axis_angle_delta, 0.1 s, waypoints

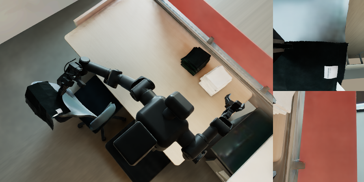R 570 -216 223, 95 15 -26, 16 -99 0, 107. L -396 637 294, -90 -21 -38, -39 2 92, 9. Camera -305 -84 1805, 21 24 -95, 76 -65 0

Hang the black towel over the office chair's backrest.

left position: -0.9 -0.1 -1.6; rotation: -0.60 -0.52 0.60 0.3; gripper: 0.0
